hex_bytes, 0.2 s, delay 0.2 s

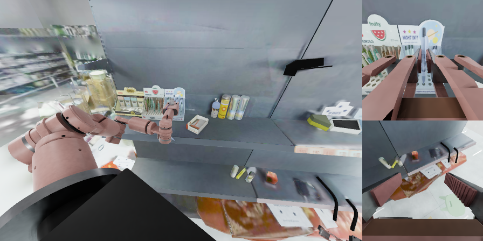R 684 745 156, 39 69 61, 83 3 -56, 81. L -48 382 756, 6 17 98, 100 -1 -6, 9. Base. Head 34 34. Camera 529, 0 58 82, 100 0 0

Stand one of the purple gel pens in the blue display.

8008008008008008000007E77EF8837FB8C883DEF8800800800800800
